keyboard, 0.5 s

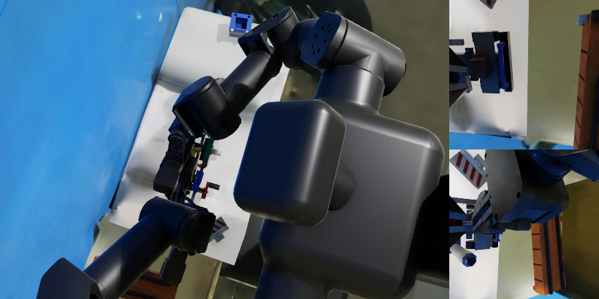R -126 1013 78, -17 76 -62, -96 1 27, 8. L -135 1047 27, -34 93 16, -89 -37 25, 13. Camera 1150, 0 98 19, 100 0 0

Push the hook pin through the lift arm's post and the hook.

R> x8 L> a1 f1 s4 k1 x13
